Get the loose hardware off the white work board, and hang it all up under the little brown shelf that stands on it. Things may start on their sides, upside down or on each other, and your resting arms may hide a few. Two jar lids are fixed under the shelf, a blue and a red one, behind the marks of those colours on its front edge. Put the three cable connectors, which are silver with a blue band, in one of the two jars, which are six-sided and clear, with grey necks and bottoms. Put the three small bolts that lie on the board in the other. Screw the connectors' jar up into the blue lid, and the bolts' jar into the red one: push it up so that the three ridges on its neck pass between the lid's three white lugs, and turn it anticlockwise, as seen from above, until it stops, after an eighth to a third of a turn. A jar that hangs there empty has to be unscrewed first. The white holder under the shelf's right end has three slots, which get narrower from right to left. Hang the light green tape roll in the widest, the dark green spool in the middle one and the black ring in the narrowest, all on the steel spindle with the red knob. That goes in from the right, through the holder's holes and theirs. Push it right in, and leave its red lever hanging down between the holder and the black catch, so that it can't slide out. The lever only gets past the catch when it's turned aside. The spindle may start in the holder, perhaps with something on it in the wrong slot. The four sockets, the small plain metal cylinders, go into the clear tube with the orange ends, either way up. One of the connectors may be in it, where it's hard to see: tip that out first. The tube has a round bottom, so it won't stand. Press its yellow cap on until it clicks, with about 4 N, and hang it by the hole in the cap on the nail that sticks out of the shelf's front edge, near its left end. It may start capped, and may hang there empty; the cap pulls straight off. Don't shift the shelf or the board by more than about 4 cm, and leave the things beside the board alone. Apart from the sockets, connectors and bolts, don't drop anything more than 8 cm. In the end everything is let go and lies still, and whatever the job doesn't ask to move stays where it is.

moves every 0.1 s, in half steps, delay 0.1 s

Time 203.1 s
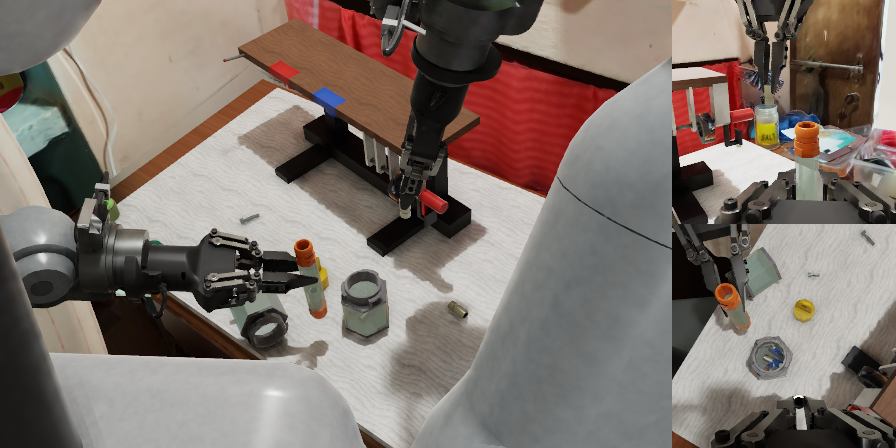C544 R499635393474596504514500599011e540515314 L478647383598521503504499400020e331595348

R454488482500484500490e502500500
R441488478500480500490e502500500
R430486472500478502490
R454492480500484500490
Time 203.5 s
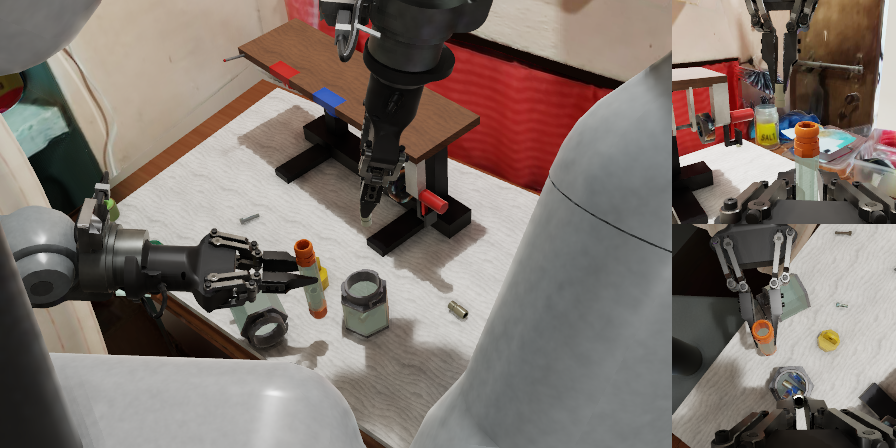C544 R489633389473596501501500600011e538515314 L478647383598521503504499400020e331595348

R462492482500486500490
R463492486502488500490e503502504
R463492486502488500490e507504505
R467492487500490502490
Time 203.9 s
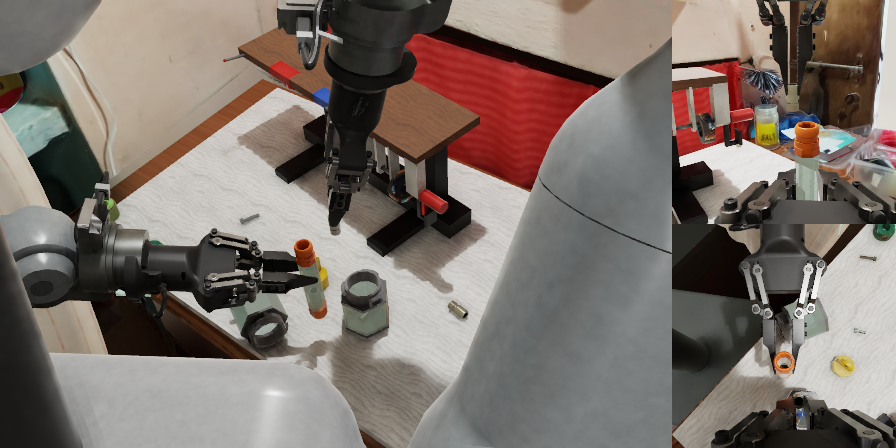C544 R482632385474596499493499600011e537514315 L478647383598521503504499400020e331595348

R476494490500494500490
R481496493500494500490
R483498493e509506507
R485498495500496500490e514510508
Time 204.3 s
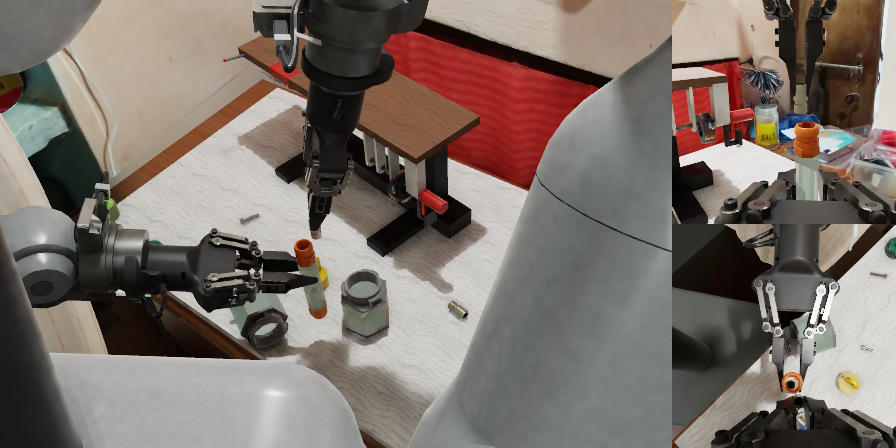C544 R478631384474597498489499599011e537515315 L478647383598521503504499400020e331595348

R483496493500494502490
R483496493
R487496494500496500490
R491498497
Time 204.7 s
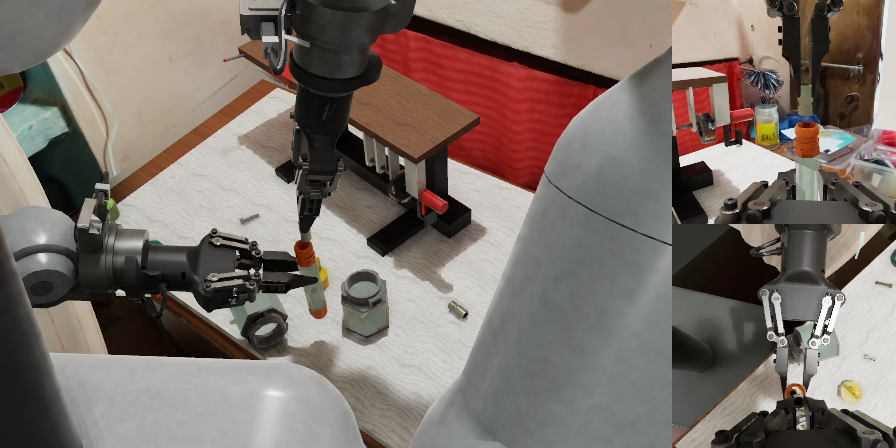C544 R476631383474596497486499599011e539516316 L478647383598521503504499400020e331595348

R496498499e507504505
Re509506505
R496498501
hold
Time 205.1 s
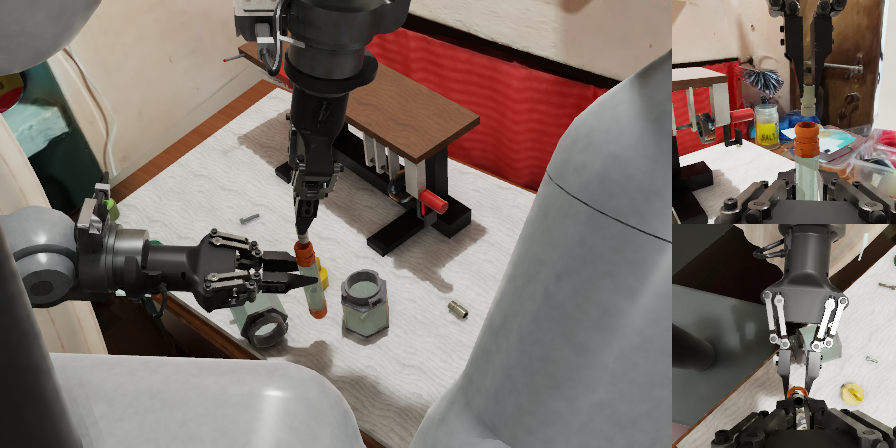C544 R475631383474596497485499599011e539516317 L478647383598521503504499400020e331595348

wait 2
R498500500
R498504500
R498508500
R498510500
R500510500
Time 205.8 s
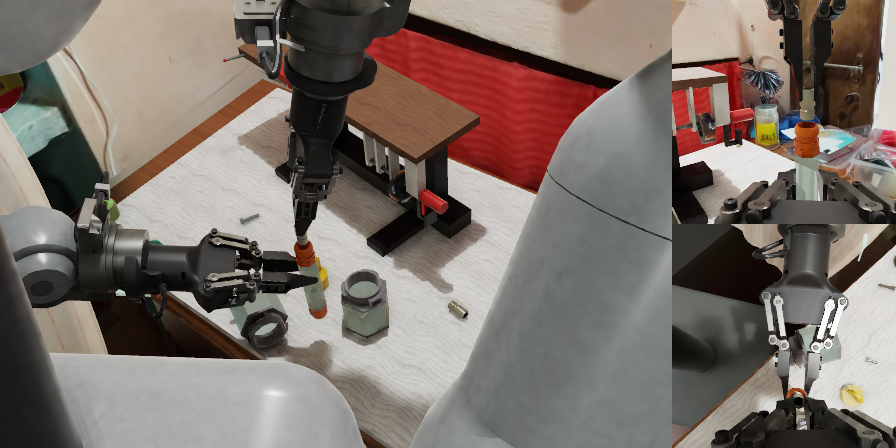C544 R475632383474596497486499599011e540516317 L478647383598521503504499400020e331595348

R500508498e514510508
R500506498e514510508
R498506498
R498508498
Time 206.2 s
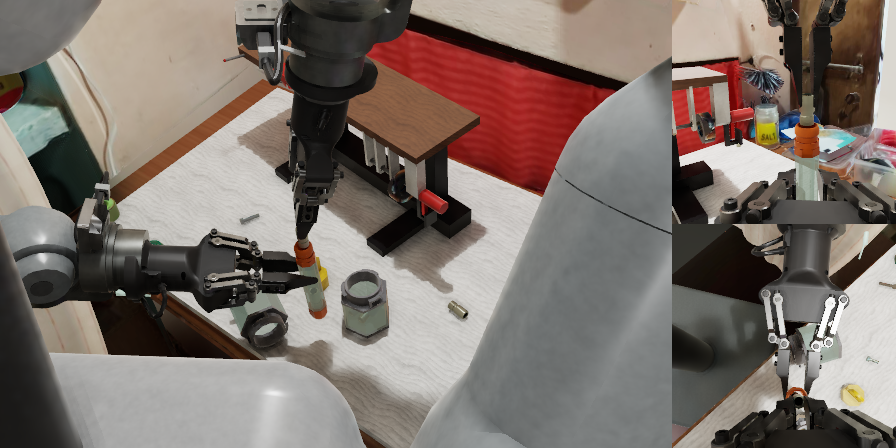C544 R475633383474596497485499599011e541518318 L478647383598521503504499400020e331595348

R500506498
R500506500
R500508500
R500506500
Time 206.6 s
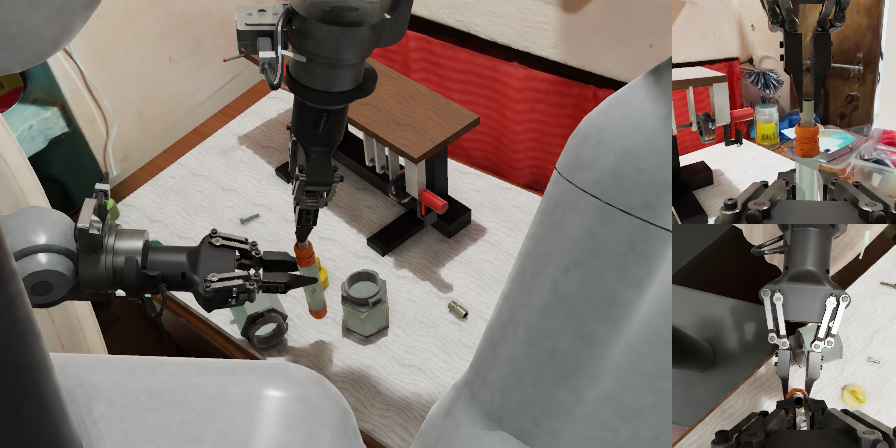C544 R475634383474596497485499599011e541518319 L478647383598521503504499400020e331595348

hold
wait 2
R500500500500500500514
R500500500500500500513
R500500500500500500510
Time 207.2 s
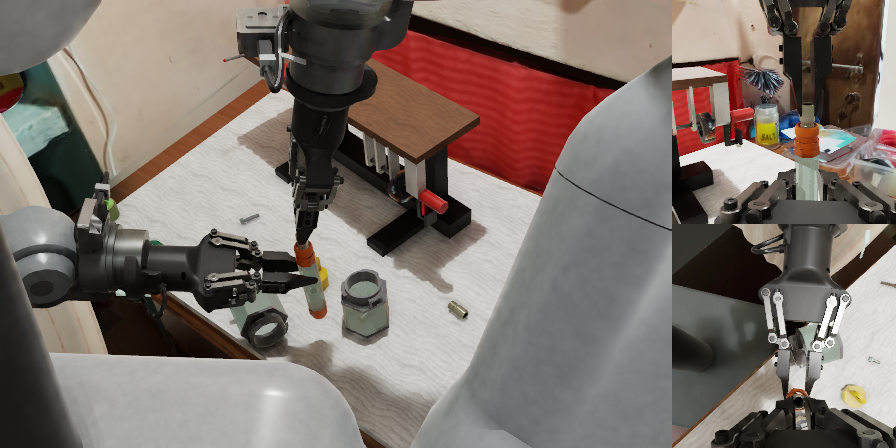C544 R475634383474596497485499599020e541518319 L478647383598521503504499400020e331595348

hold
R500482500
R500464500
R499470504
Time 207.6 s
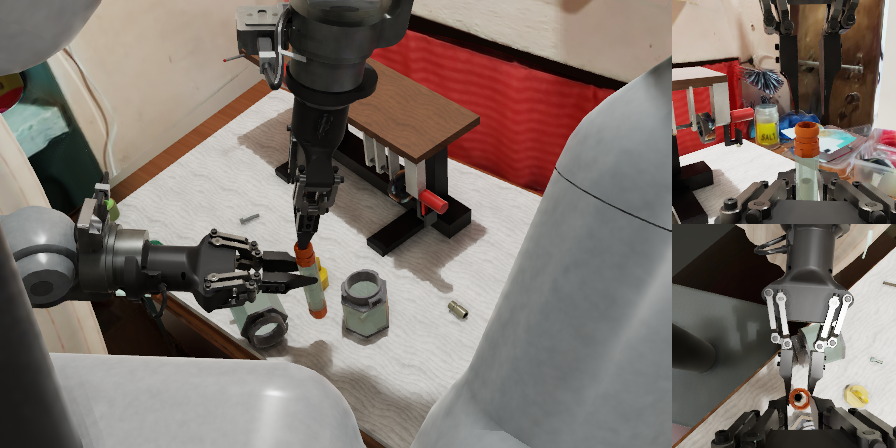C544 R475632382474596496485500599022e541518318 L478647383598521503504499400020e331595348

R497486505
hold
hold
R518504509498504498500e512510508
R569520533491516493500e542536529
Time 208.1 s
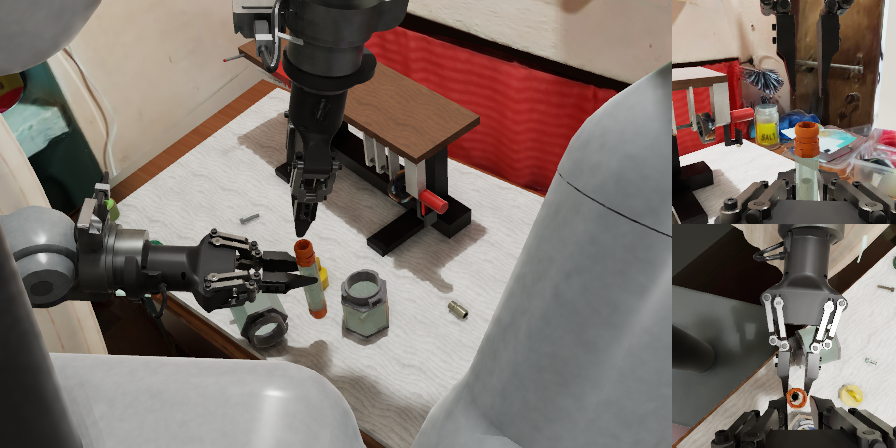C544 R476630383475597496486500599022e544520319 L478647383598521503504499400020e331595348

R631548554482530489500e576570550
R668570556476540490500e590592553
R665580536476542490500e586594542
R618564516483532493500e559568524
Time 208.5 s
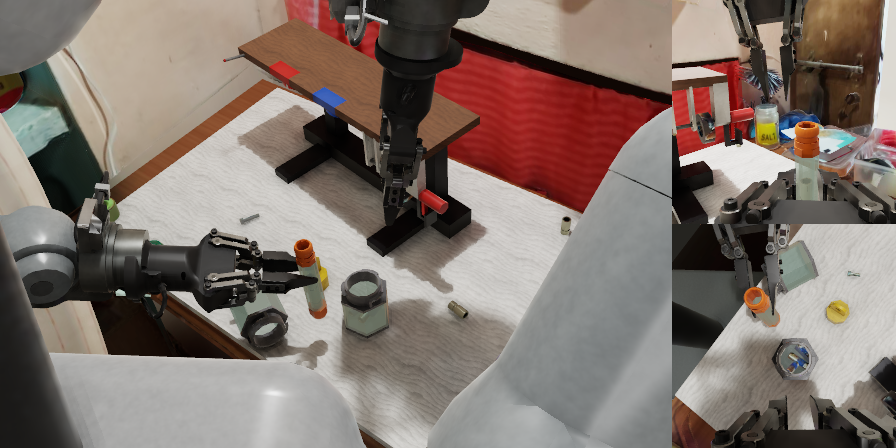C544 R507641393483598488511514598022e554530326 L478647383598521503504499400020e331595348

R547532504492514499500e528534509
R510510500
hold
hold
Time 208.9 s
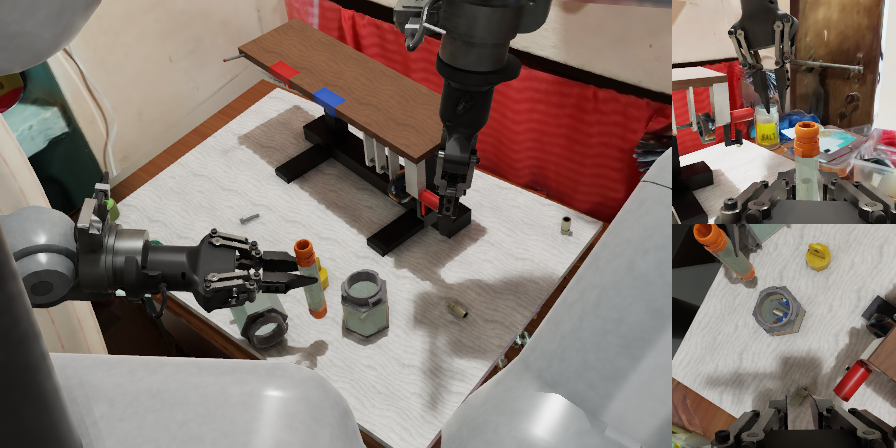C544 R513645393483597486517517597022e560537328 L478647383598521503504499400020e331595348

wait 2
R521512519502504498500e505510507
R573542569509512492500e514534522
R639576614516520485500e527562536
R685598618517526479500e533580539
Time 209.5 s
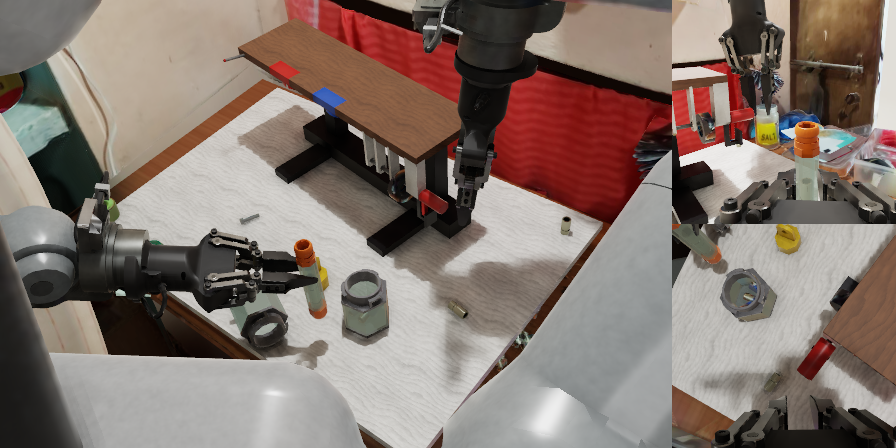C544 R527652406488599493524509597022e562543331 L478647383598521503504499400020e331595348

R688598591514526477500e530578531
R635570552507518484500e521554519
R558532516501508494500e510526508
R513508504
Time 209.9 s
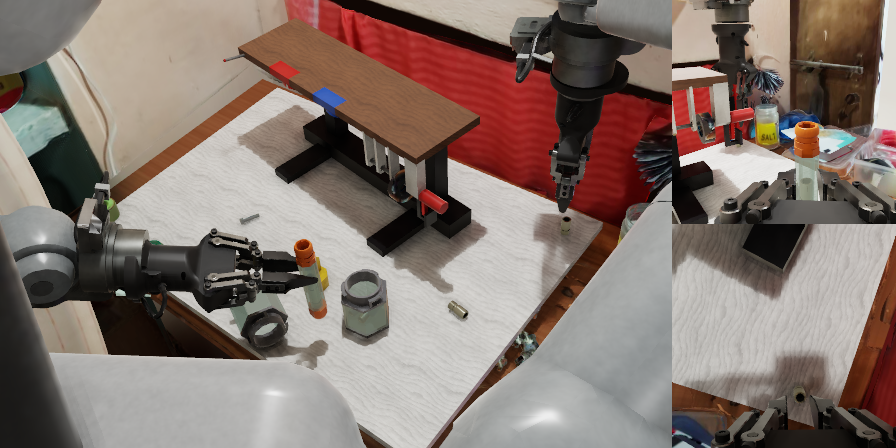C544 R554666418500600500537500593022e566553336 L478647383598521503504499400020e331595348

hold
hold
hold
R500510500500500500506
R500522500500500500506
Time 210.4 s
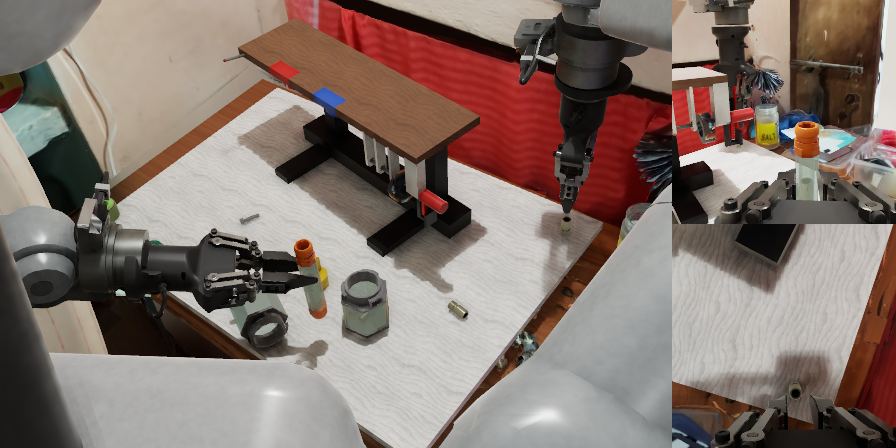C544 R554666419500600500537500593023e567554336 L478647383598521503504499400020e331595348

R502528498
R500528498
R498528498e490496510
R497528496e486494511
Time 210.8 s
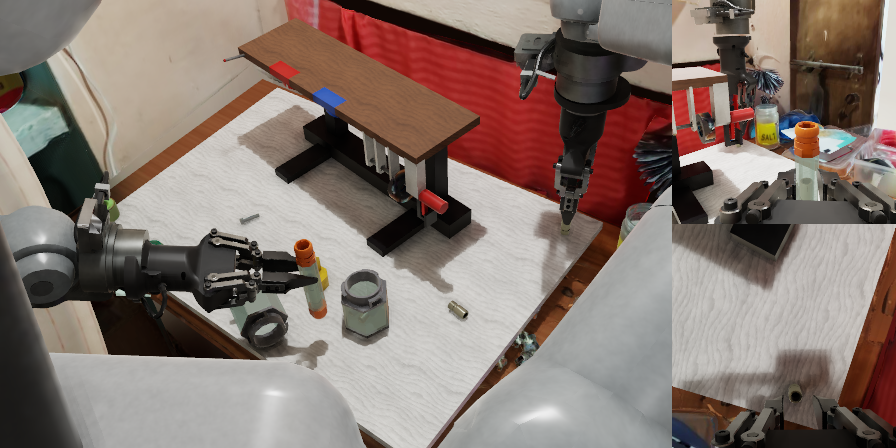C544 R554672419499600501537500593027e567556337 L478647383598521503504499400020e331595348

R503516495
hold
R498500500500498500492
R498500500500498500492
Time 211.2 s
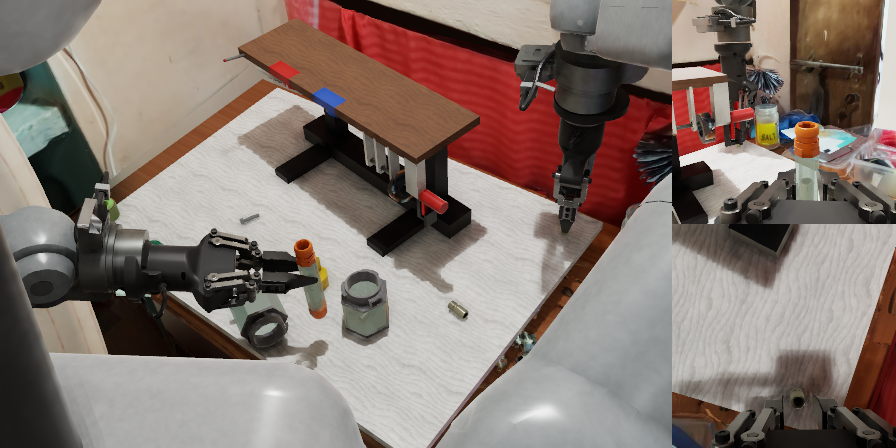C544 R554674418499600501537500593026e565555338 L478647383598521503504499400020e331595348

R500500500500500500485
R500500500500500500486
R500500500500500500489
R500500500500500500495
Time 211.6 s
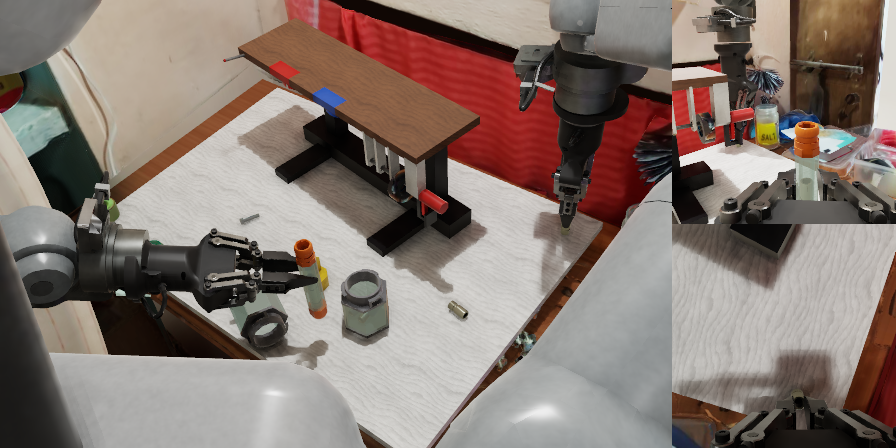C544 R554674418499600501536500593011e565555338 L478647383598521503504499400020e331595348

hold
hold
R500466500
R500430500
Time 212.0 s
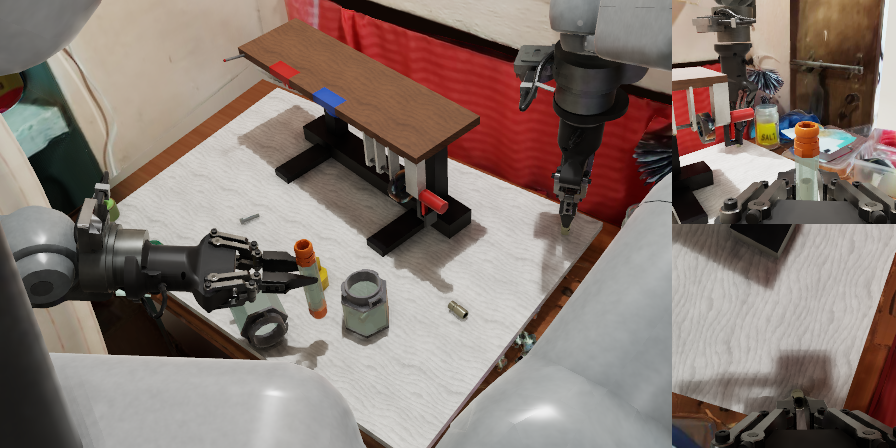C544 R554673418499600500537501593011e565554338 L478647383598521503504499400020e331595348

R501442506
R501476506
hold
hold
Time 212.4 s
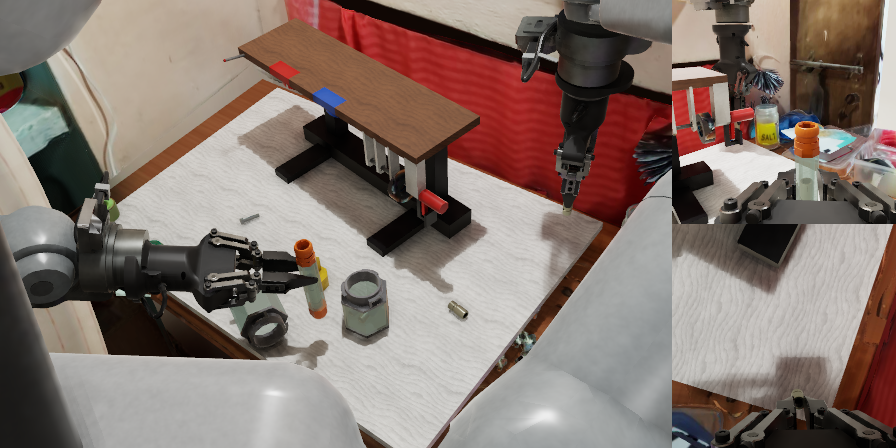C544 R554665418499600501537500593011e563549336 L478647383598521503504499400020e331595348

hold
R465476496500494502490e491484497
R379418480497476507490e470448489
R294358448495456509491e443408477
R266330415495444505491e426386460
R308352389491448497491e427394452
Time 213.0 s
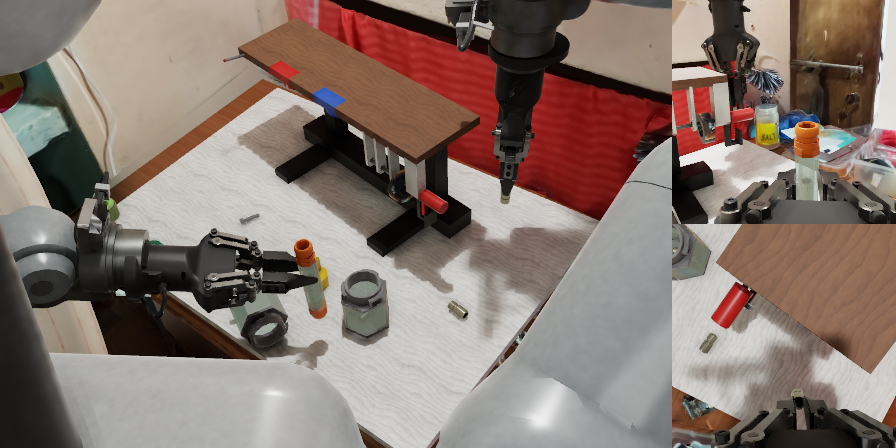C544 R521643407494600494512506599011e557538332 L478647383598521503504499400020e331595348

R385408410495464495491e446428461
R454462459499484496491e476468478
R492490489
hold
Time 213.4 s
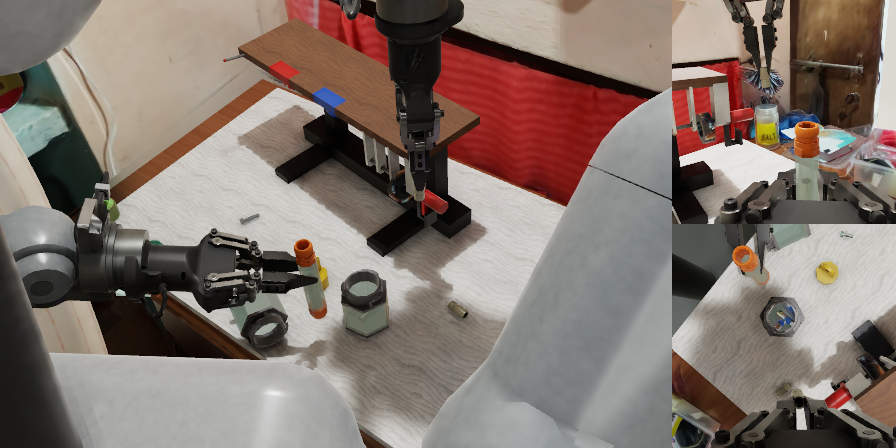C544 R507632396498600491497509600011e549527327 L478647383598521503504499400020e331595348

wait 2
R458496491504486501491e492496501
R367492460510456500491e470484505
R302492421516432499491e449476509
R331496416512440500491e453478508
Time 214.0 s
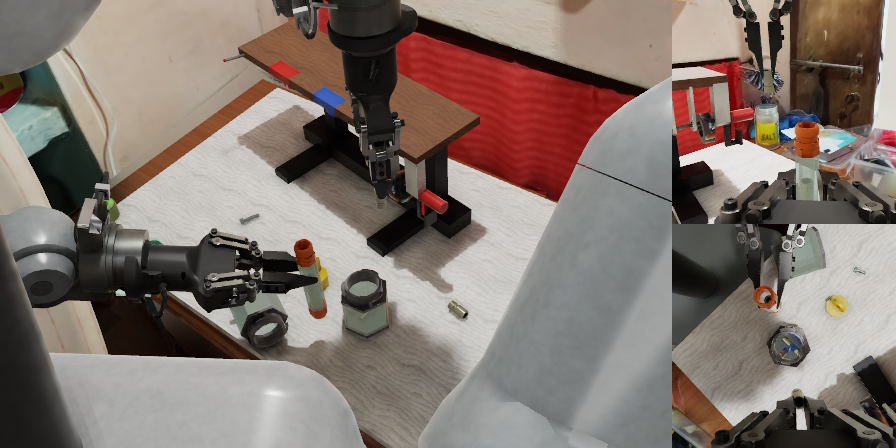C544 R485630389499600498472502596011e546525327 L478647383598521503504499400020e331595348

R423500452504470499491e476490502
R482500489502492500491
hold
hold
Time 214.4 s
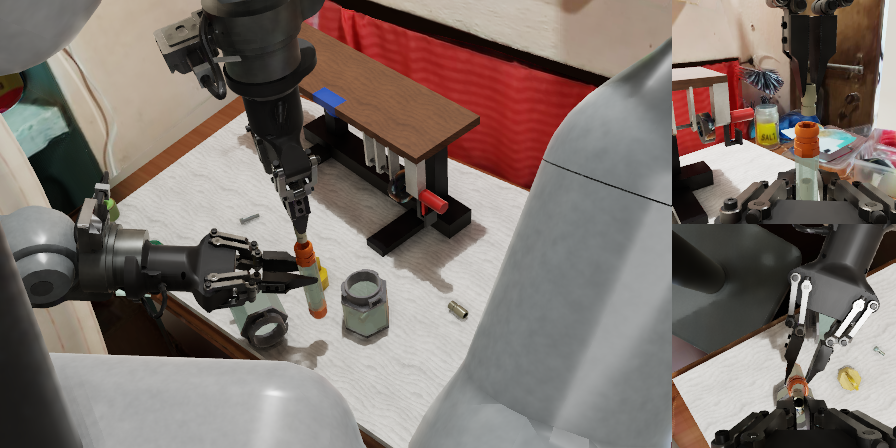C544 R476631383500600500460500592011e541523328 L478647383598521503504499400020e331595348

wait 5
R500502500
R502506500
R502510500
R502512500e483486493
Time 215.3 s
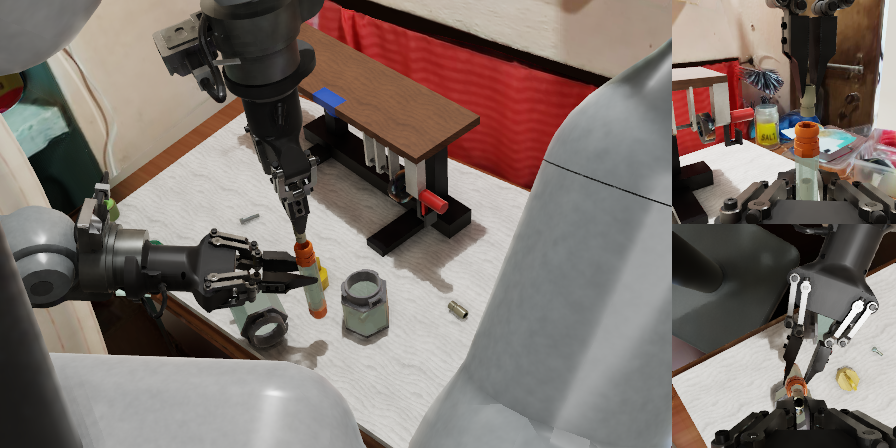C544 R475631383499600501459499591011e541523328 L478647383598521503504499400020e331595348

R502512500e478484492
R504508499
R502506498
R502508498
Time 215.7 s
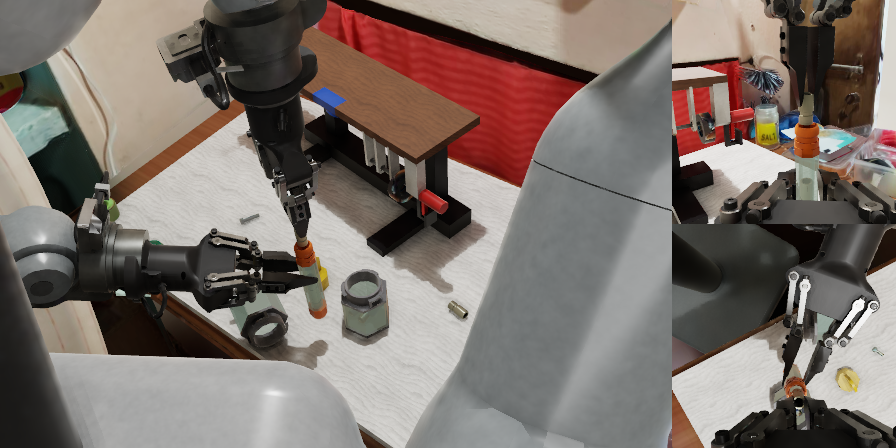C544 R476632383499600501460499591011e539521327 L478647383598521503504499400020e331595348

R500508498
R500508498e487492498
R502510498e486492498
R502508500
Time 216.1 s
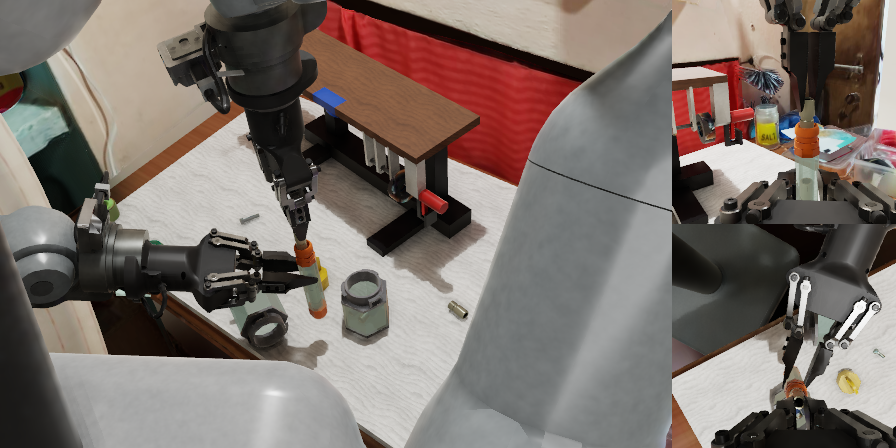C544 R475634383499600501460499591011e538521327 L478647383598521503504499400020e331595348

R502506498
R500504498
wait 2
R502502500498502500514
R502502500498502500513
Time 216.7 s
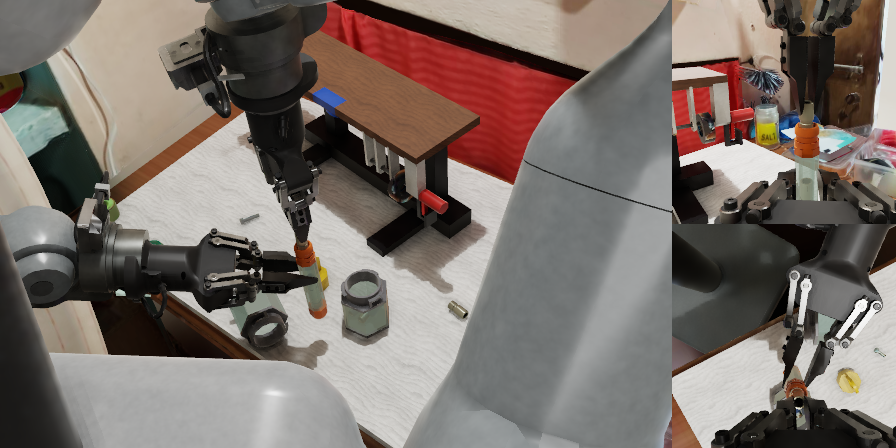C544 R476634383499600501460499592012e537521327 L478647383598521503504499400020e331595348

R500502500500500500510
R500500498
R500484498
R500466500
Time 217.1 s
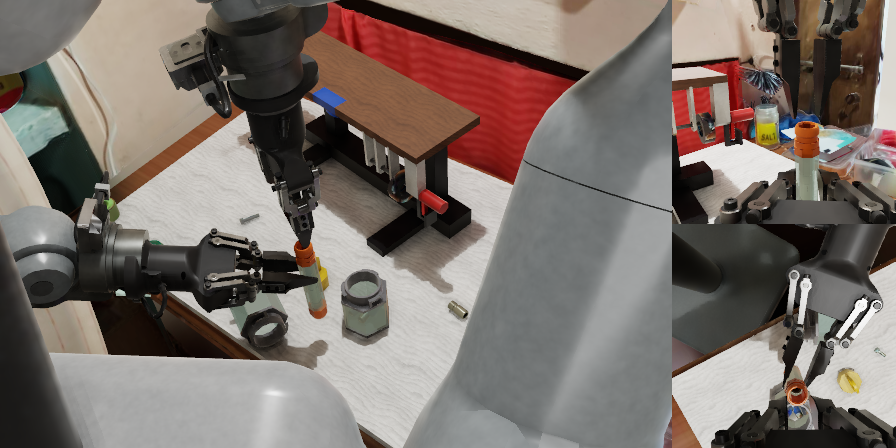C544 R476634383500600500460500592022e537520326 L478647383598521503504499400020e331595348

R498472502
R498486502
hold
hold
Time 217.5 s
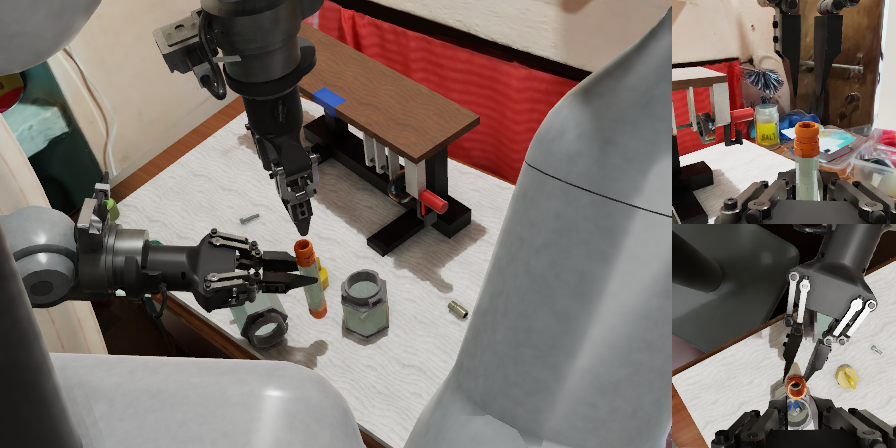C544 R476630383499600500460499592022e537520325 L478647383598521503504499400020e331595348

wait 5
R507512507498510502500e500502502
R530538523497538507500e501504506
R574568542499568504500e503506508
R616586547498580498500e506508509
R629582532497574492500e506508509
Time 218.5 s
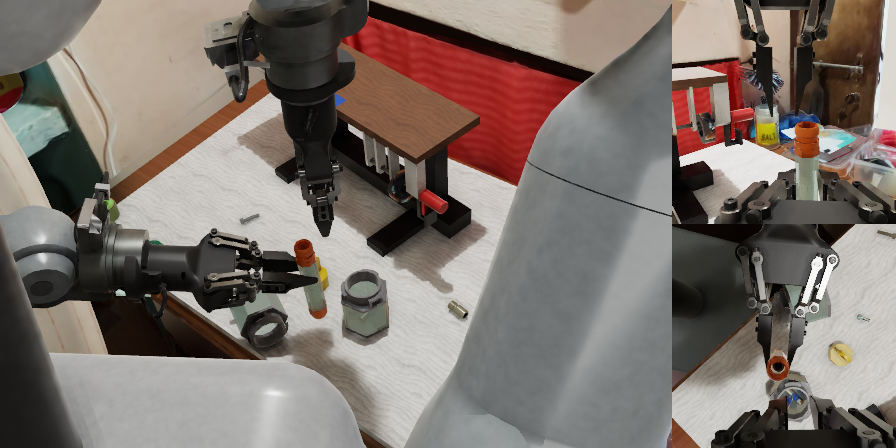C544 R484638389495600501492498600022e538520325 L478647383598521503504499400020e331595348

R604558514498552490500e505506505
R549526504499522494500e502502502
R513508496
R504504497
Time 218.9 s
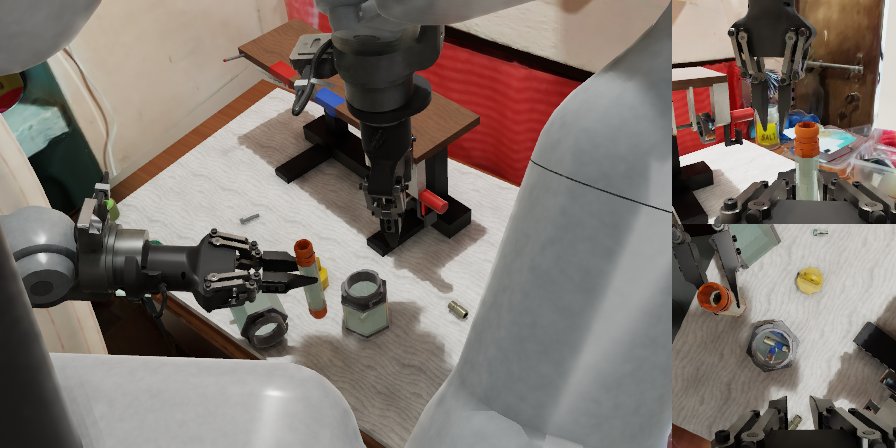C544 R499647393500600501522499598022e539521326 L478647383598521503504499400020e331595348

R504504497
R504504497
R504504497
R504504497
R502502498
hold
R508514499500504500500e501502504
R524548496498516502500e502508512
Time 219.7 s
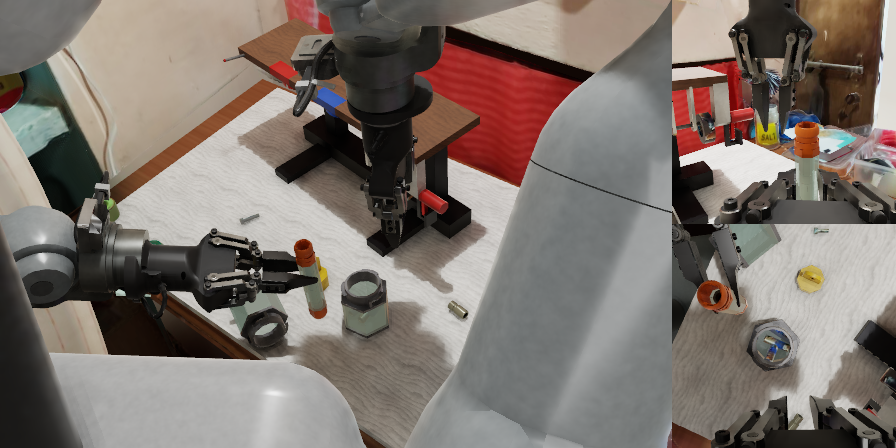C544 R500648393500600502523499597022e539522327 L478647383598521503504499400020e331595348

R547584488499530504500e502516522
R570602480498538500500e502518526
R576592473495538497500e502518524
R557562476495526497500e501514518
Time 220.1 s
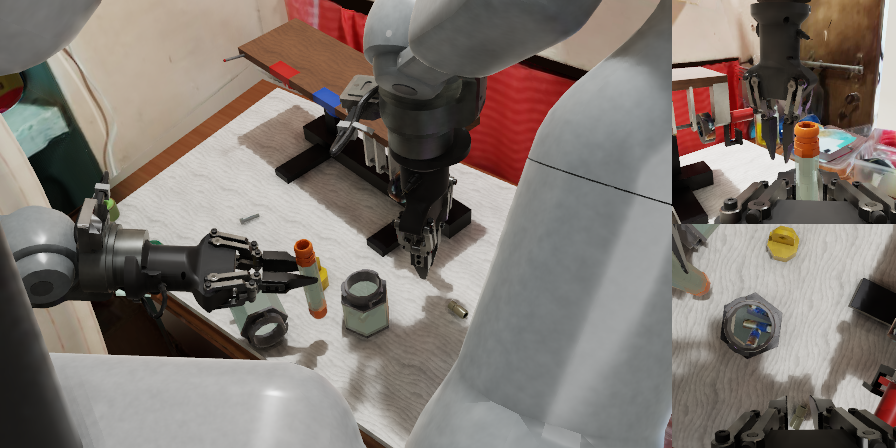C544 R511665390499600501546499589022e539524330 L478647383598521503504499400020e331595348

R526528487498510498500e501506508
R506508497
hold
hold
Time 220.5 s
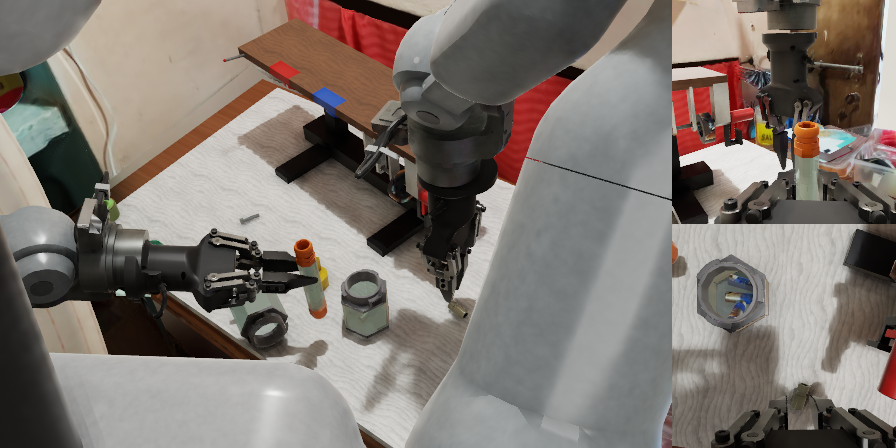C544 R514669389499600500550500587022e539525332 L478647383598521503504499400020e331595348

hold
R502508502500510500506
R502516502500518500506
R502522502500520498500e458494517
R503522504500522498500e447492519
R511520504499520496500
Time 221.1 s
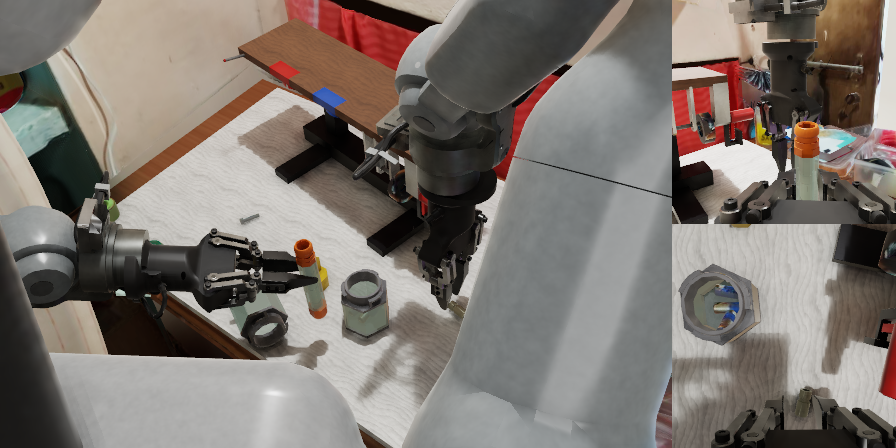C544 R514673389499600500563500578027e536526335 L478647383598521503504499400020e331595348

R507520503500520498500
R504520501500520498500e478504516
R504520501500520498500e474504517
R507512503500510498500
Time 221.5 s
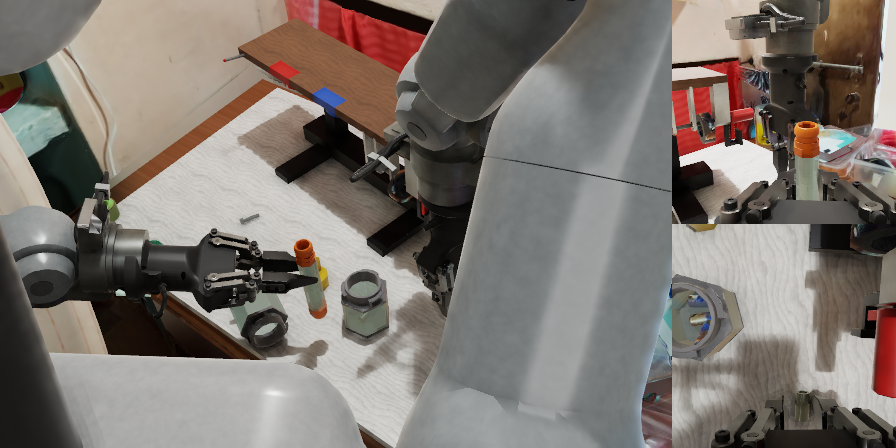C544 R514677389500600501574500567027e532526338 L478647383598521503504499400020e331595348

R503504504
R503502504500500500492
R502502502502500500492
R502502502502500498485
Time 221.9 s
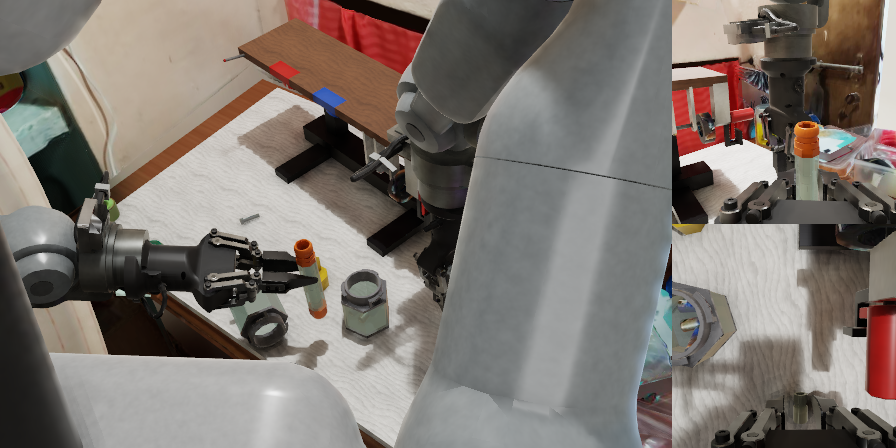C544 R514677390499600501575500567022e530526338 L478647383598521503504499400020e331595348

R504502501500500498486
R502500500500500498488
R502500500500500500495
hold
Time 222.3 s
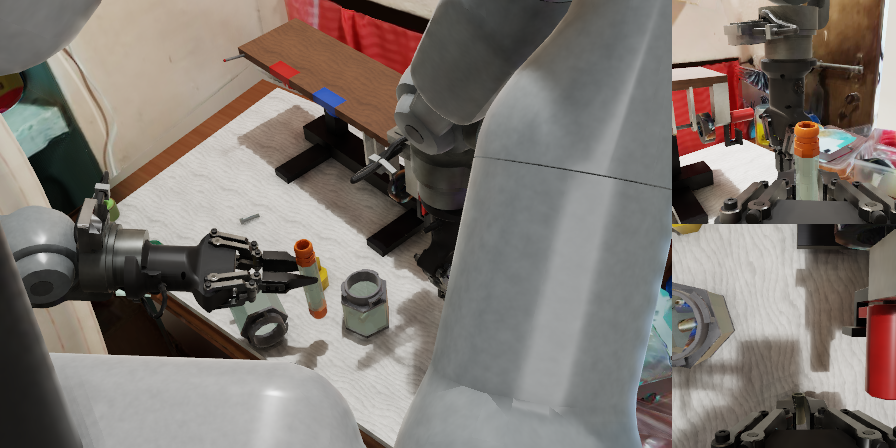C544 R515677390500600501575500566011e530526338 L478647383598521503504499400020e331595348

hold
R500464500
R500430500
R500444510
R499476508e485486486
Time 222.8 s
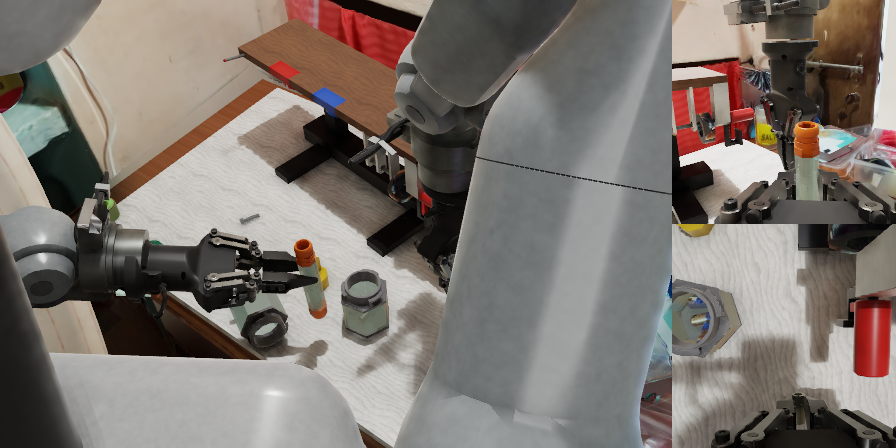C544 R515669390500600501575500566011e530523334 L478647383598521503504499400020e331595348

R498496500e487494498
hold
hold
hold
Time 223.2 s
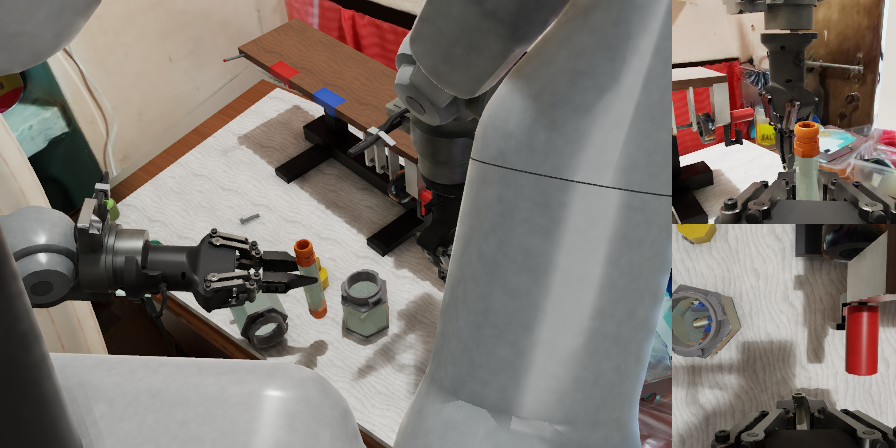C544 R515669390500600501575500566011e529522333 L478647383598521503504499400020e331595348

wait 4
R501500504502500502490e506500499
R504498510505498507490e523502492
R507498515511498514490e552504481
R509496519516500522490e578510468
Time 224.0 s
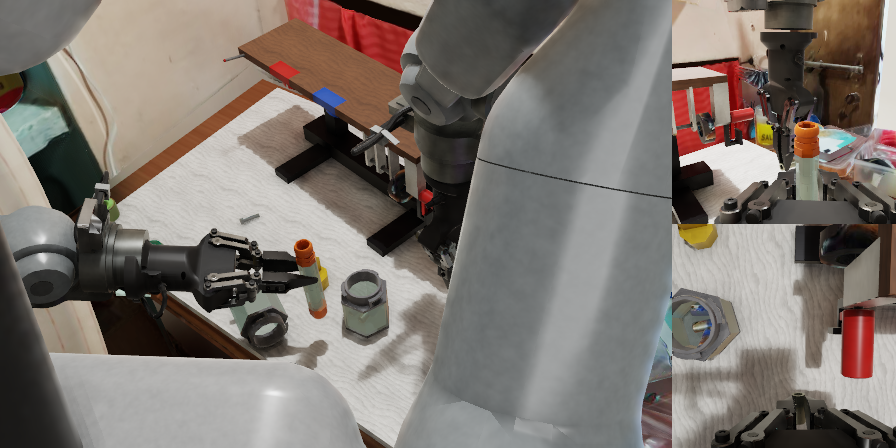C544 R515668392495600505574500568011e534522330 L478647383598521503504499400020e331595348

R505494519521500529490e600518454
R499490520526498534490e614528444
R489486518529498540490e624540432
R474478517534498545490e629556423
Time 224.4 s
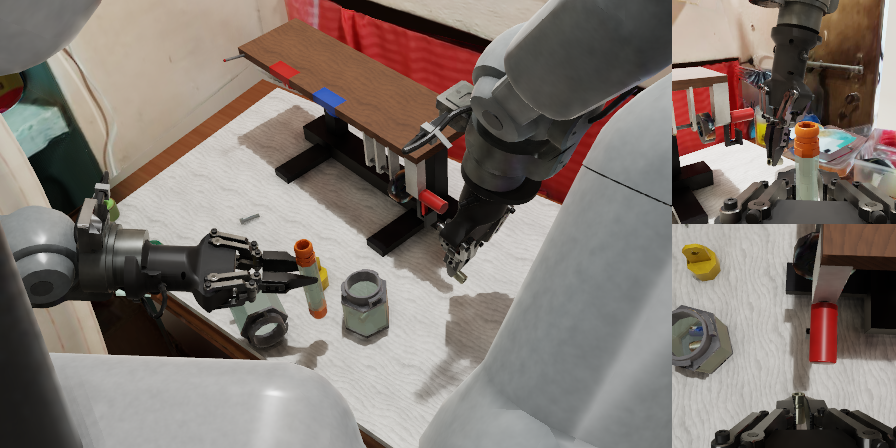C544 R514666397472593523571504571011e553528321 L478647383598521503504499400020e331595348

R461466511537496550490e627572415
R448454503537496552490e620586410
R439440498540496554490e610600410
R430424496542494554490e596610410
